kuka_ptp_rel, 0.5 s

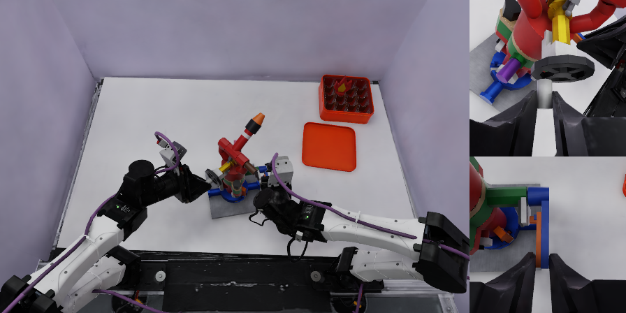R joints 64 69 37 -15 45 38, 219 -89 131, 86 13 -50, 15 -99 -1, 13. L joints -27 48 25 5 29 -23, 213 91 183, 52 -80 -28, -64 -59 50, 14. Camera -166 15 965, 51 0 -86, 0 -100 0

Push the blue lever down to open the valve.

R: PTP_REL {A1 0.84, A2 -0.16, A3 -8.82, A4 15.80, A5 2.00, A6 -6.64}
R: GRIP(8.0)
L: PTP_REL {A1 0.00, A2 0.00, A3 0.00, A4 0.02, A5 -0.13, A6 -0.02}
L: GRIP(0.0)
